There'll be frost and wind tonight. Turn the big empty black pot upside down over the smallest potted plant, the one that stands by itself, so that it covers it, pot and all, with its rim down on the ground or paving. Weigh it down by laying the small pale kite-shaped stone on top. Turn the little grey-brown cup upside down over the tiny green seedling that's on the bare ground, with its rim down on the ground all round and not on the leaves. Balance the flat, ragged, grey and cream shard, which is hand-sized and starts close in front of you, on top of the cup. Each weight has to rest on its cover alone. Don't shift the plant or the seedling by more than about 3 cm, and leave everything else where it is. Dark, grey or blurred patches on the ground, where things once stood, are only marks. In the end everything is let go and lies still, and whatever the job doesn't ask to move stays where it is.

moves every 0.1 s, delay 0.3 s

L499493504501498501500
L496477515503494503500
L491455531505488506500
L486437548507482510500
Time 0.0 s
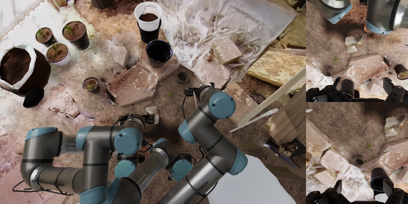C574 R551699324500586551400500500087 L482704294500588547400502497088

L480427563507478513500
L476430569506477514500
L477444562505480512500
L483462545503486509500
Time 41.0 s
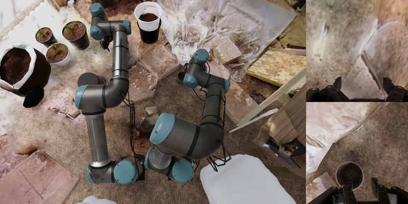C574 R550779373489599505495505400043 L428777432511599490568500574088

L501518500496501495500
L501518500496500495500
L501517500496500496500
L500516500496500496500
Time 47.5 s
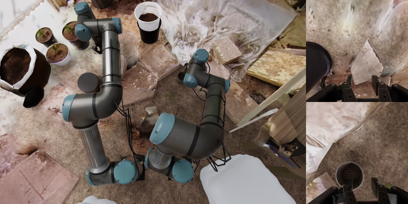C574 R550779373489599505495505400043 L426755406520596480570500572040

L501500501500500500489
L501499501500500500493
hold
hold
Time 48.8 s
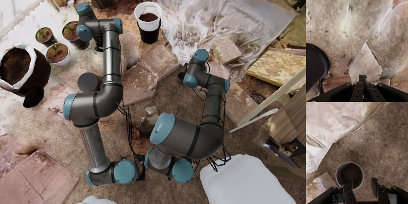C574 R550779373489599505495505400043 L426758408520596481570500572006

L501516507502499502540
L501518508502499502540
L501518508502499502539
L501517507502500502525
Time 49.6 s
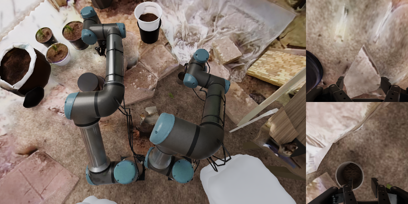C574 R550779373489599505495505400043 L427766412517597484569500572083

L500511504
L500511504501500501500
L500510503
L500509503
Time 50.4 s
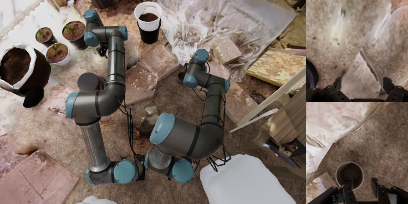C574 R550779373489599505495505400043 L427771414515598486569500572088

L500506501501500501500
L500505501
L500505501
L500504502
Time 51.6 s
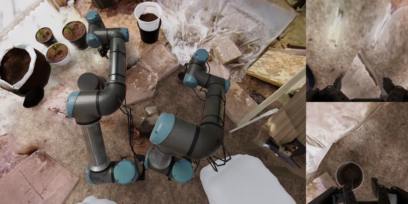C574 R550779373489599505495505400043 L428774415513598487569500572088

hold
hold
L499500501
L498499501
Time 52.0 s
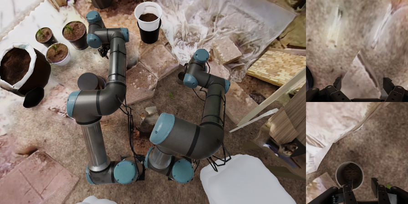C574 R550779373489599505495505400043 L428775416513598487569500572088

L499505501499500499500
L499511500498500498500
L499517499496500496500
L499517499496500496500
L499519499496500495500
L499519499496500495500
L499519499496500495500
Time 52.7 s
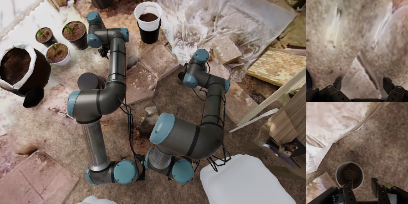C574 R550779373489599505495505400043 L428777416514598486569500572088

L500519499496500495500
L500518499496500496500
L500517499496500496500
L500515499496500497500
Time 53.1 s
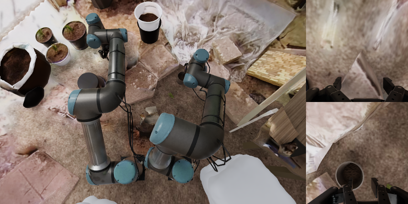C574 R550779373489599505495505400043 L428782416518597483569500572088

L500514499497500497500
L499513499497500497500
L499510499498500498500
L500509499
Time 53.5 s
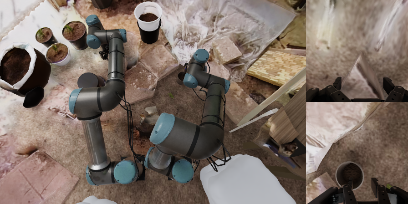C574 R550779373489599505495505400043 L428786416521596480569500572088

L500508498
L500508498
L500508498
L501508498
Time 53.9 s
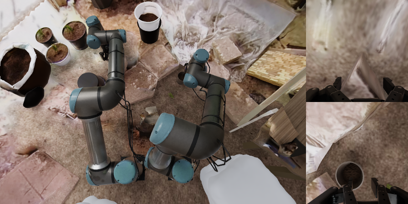C574 R550779373489599505495505400043 L428789416523595478569500572088

L501507498
L501506498
L501505498
L501504498
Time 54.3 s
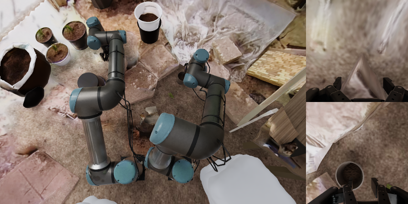C574 R550779373489599505495505400043 L428791416523595478569500572088

L501503499
L501503499
L501503499
L501504499
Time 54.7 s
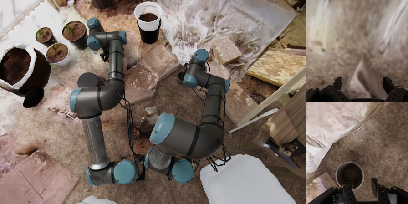C574 R550779373489599505495505400043 L428792415523595478569500572088

L502504498
L502504498
L502504498
L501503499
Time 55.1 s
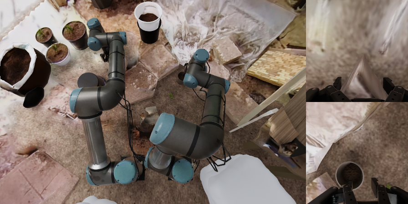C574 R550779373489599505495505400043 L428793415523595478569500572088

L501503499
L501502499
L501502500
L501502499
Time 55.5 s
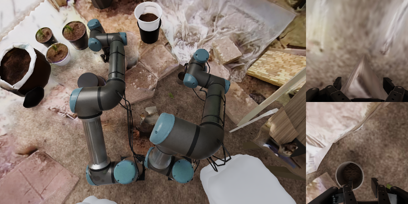C574 R550779373489599505495505400043 L428794415523595478569500572088

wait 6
L501501499
L501500499
L501500499499500499460
L501500499499500499460
L501500499499500499460
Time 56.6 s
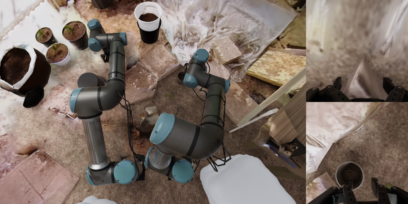C574 R550779373489599505495505400043 L428794415523595478569500572088

hold
L501500500500500500460
L501500500500500500460
L501500500500500500460
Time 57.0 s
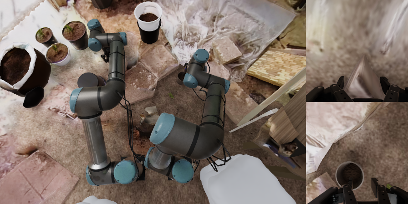C574 R550779373489599505495505400043 L428794415523595478569500572078

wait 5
L500500500
L499500501
hold
L499499502
L498499502
L498499503
L497499503
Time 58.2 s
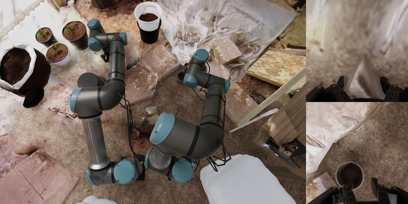C574 R550779373489599505495505400043 L428794415523595477569500572078

L500500500
hold
L501500499
L501500498
L501499497
L500498497
L500497497
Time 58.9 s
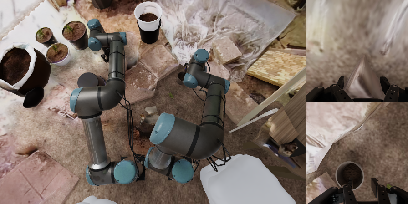C574 R550779373489599505495505400043 L428794415523595477569500572077

L499497497
L499497498
L499497500
L499497501
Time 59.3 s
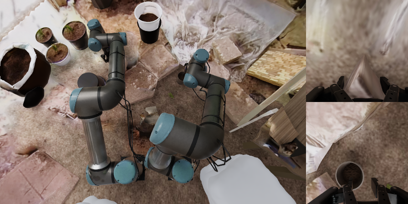C574 R550779373489599505495505400043 L428794415523595478569500572077

L499497503
L499497503
L499497502
L499498501
L499498501
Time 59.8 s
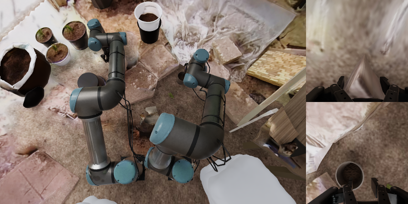C574 R550779373489599505495505400043 L428794415523595477569500572077

L499498501
L499497500
L500496500
L500496500
L500495500
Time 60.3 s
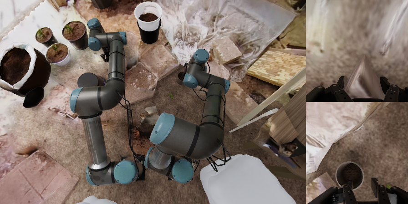C574 R550779373489599505495505400043 L428793415523595477569500572077

L500496500
L500495500
L500495500
L501494500
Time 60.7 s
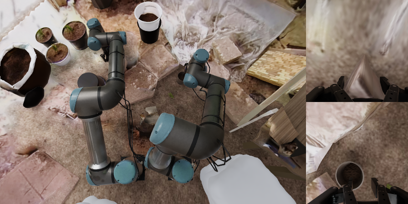C574 R550779373489599505495505400043 L428793415523595477569500572077

L501494500
L501493500
L501493501
L501493501
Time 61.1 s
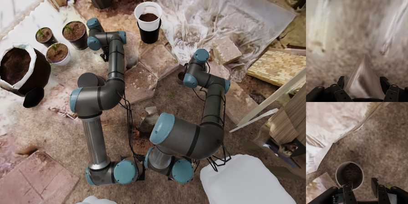C574 R550779373489599505495505400043 L428792415523594477569500572077

L501493501
L501493501
L501493500
L501493500
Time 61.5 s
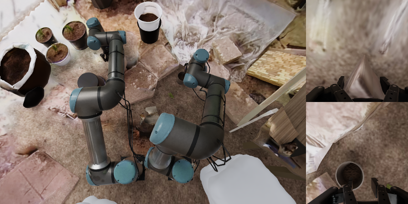C574 R550779373489599505495505400043 L428792415523594477569500572077

L501493500
L501492500
L501492501
L501492501
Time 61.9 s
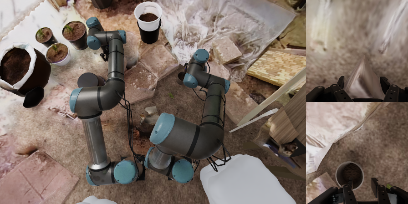C574 R550779373489599505495505400043 L428791415523594477569500572077

L501494501
L501494501
L501494500
L501493500
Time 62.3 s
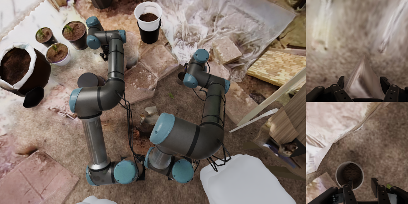C574 R550779373489599505495505400043 L428790415523594477569500572077

L501493500
L500493500
L500494501
L500494501
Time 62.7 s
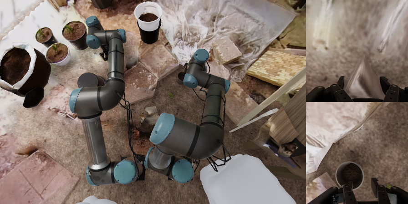C574 R550779373489599505495505400043 L428789415523594477569500572077

L500494501
L500495501
L500495500
L500495500
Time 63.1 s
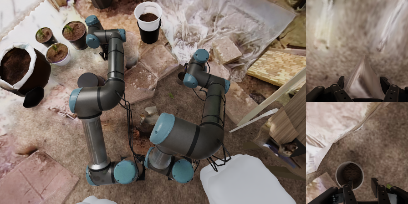C574 R550779373489599505495505400043 L428787415523595477569500572077

L500495500
L500494500
L500494501
L500494501
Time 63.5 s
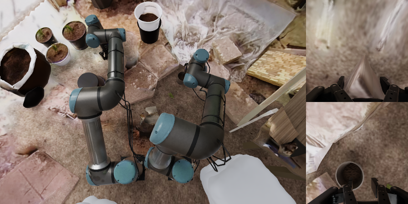C574 R550779373489599505495505400043 L428786415523595477569500572077

L499494501
L499495501
L499496500
L499496500
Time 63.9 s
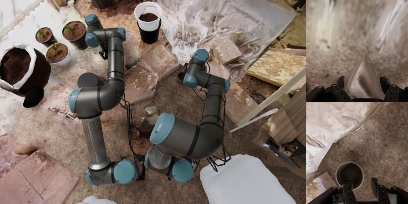C574 R550779373489599505495505400043 L428785415523595477569500572077

L499496500
L499496501
L499495501
L499495501
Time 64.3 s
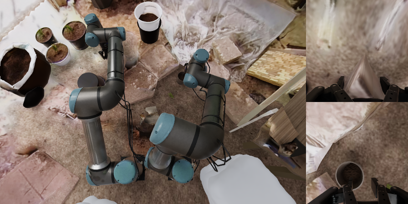C574 R550779373489599505495505400043 L428784416523595477569500572077

L499496501
L500497501
L500499500
hold
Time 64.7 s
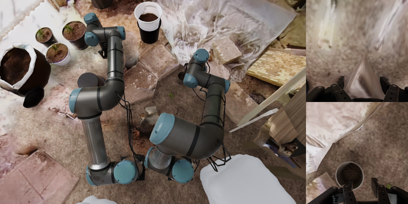C574 R550779373489599505495505400043 L427783416523595478569500572077

hold
hold
L500497499
L499493499
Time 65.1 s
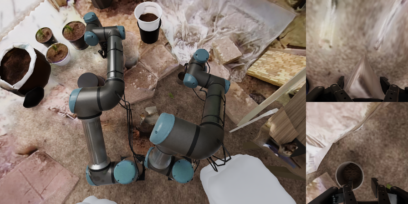C574 R550779373489599505495505400043 L427782416523595478569500572077

L499486497
L498479497
L496470494
L495462492
L493453489
L492447486
L490440483
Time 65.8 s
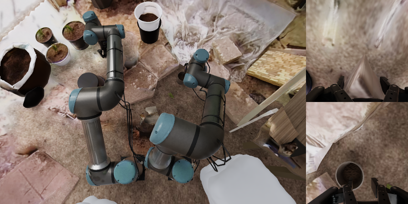C574 R550779373489599505495505400043 L427779415524594477569500572077

L488435480
L487431477
L486429475
L489445480
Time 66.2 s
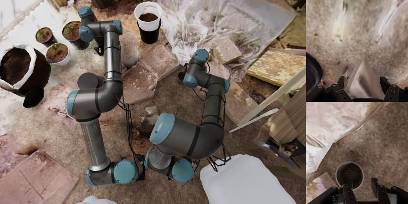C574 R550779373489599505495505400043 L425767412524594477569500572077

L492461486
L495477492
L497487496
L498492498
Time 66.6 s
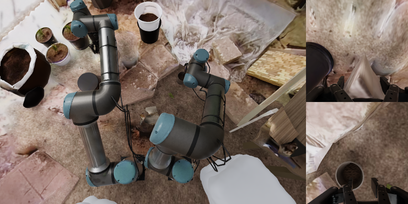C574 R550779373489599505495505400043 L422752407524594477569500572077

L499495499
L500496500
L500498500
hold
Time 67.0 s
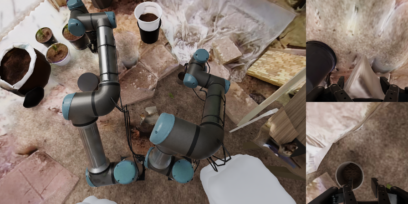C574 R550779373489599505495505400043 L422748405524594477569500572077

hold
hold
hold
hold
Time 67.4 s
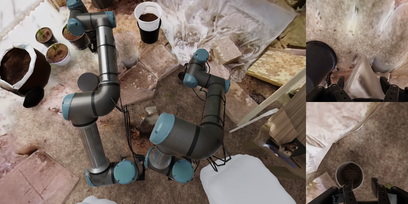C574 R550779373489599505495505400043 L421747405523595478569500572077

L496501498
L484501489501500500490
L468501476503501500490
L450501460506501501490
L436503442508502501490
L429506427509502502490
L428509415509502503490
L434512411509502503490
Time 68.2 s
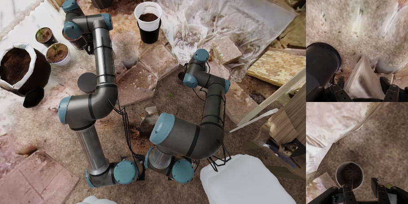C574 R550779373489599505495505400043 L415747400523595480570498572077

L445513416507502503490
L460512433506501502490
L475509454504501502490
L486506473
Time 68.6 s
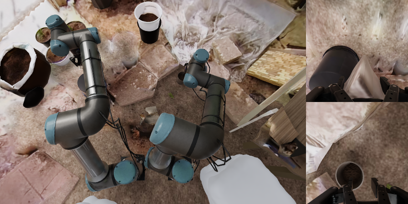C574 R550779373489599505495505400043 L398749382521597487571494570077

L493503486
L496502493
L498501497
L499501498
